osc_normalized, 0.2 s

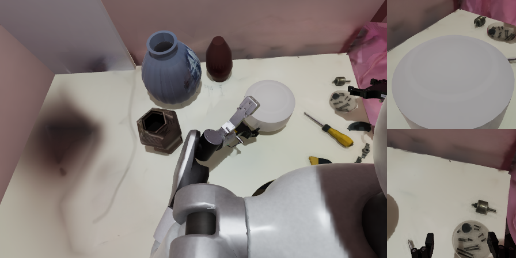R 431 -249 181, 73 24 -64, 31 -95 0, 69. L 357 102 72, 55 -57 -61, -75 -66 -5, 69. Camera 5 206 844, 39 12 -91, 3 -99 -11

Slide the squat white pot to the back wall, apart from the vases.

[0.000, 0.000, 0.000, 0.000, 0.000, 0.000, -1.00, 0.133, -0.112, 0.003, -0.003, -0.032, 0.000, -1.00]
